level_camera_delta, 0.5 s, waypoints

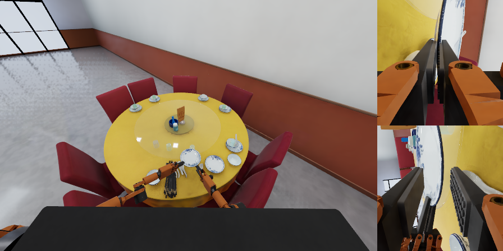R 70 804 409, -40 33 86, 13 94 -30, 25. L -44 819 461, 74 33 59, 25 -94 21, 2. Base. Camera 958, 0 68 73, 100 -1 0

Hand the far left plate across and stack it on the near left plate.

R483513529501500503499 L500500500500500500498 B500500500
